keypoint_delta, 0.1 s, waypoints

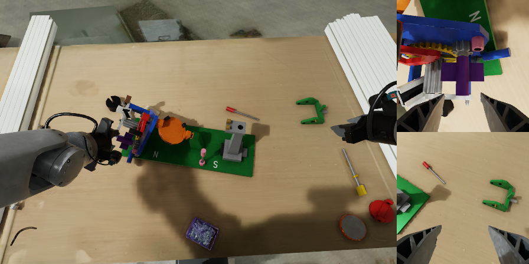R 360 522 290, -22 82 53, 92 0 39, 50. L -246 627 299, 13 82 56, -40 56 -73, 39. Camera 757, 0 89 46, 100 0 0

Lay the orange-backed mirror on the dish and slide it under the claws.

R500500500500500499500500500 L496484490501505495507495506
